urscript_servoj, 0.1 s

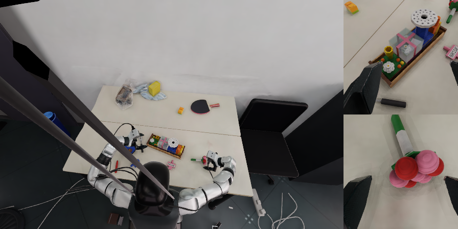R joints -60 -73 89 56 69 -29 73, 284 -279 34, 24 60 -76, 93 -36 1, 79. L joints -48 70 -15 -7 -51 43 -48, 323 122 173, 39 -77 -50, -89 -45 0, 77. Camera -119 -57 1012, 62 3 -79, 8 -100 3
servoj([-1.0489, -1.2697, 1.5580, 0.9808, 1.1992, -0.4987, 1.2748]) # right
rq_move(12) # right
servoj([-0.8300, 1.2165, -0.2551, -0.1224, -0.8898, 0.7487, -0.8409]) # left
rq_move(17) # left

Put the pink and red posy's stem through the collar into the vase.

servoj([-1.0995, -1.2607, 1.5838, 0.9757, 1.1375, -0.4862, 1.2727]) # right
rq_move(10) # right
rq_move(20) # left
